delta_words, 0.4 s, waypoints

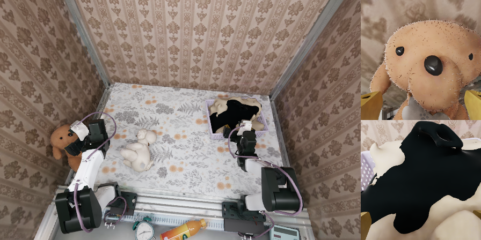R 318 837 486, 5 35 94, 100 4 -6, 97. L -482 767 370, -90 36 23, 34 28 90, 79. Camera 962, 1 84 54, 100 -1 0

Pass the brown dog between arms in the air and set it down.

R right 0 L left 13 down 11 away 14 tipaway 1 cw 2 tipright 1 open 1
